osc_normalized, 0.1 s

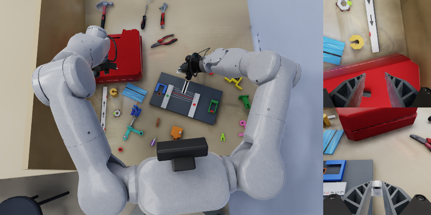R 520 -97 95, 32 63 -71, 89 -46 -1, 12. L 504 281 167, 3 15 -99, 20 97 15, 28. Camera 22 50 1057, 30 -3 -95, -10 -99 0

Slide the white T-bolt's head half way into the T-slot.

[-0.026, -0.076, -0.030, 0.004, 0.002, 0.011, 1.00, 0.013, 0.002, -0.001, 0.005, -0.008, -0.065, 0.32]
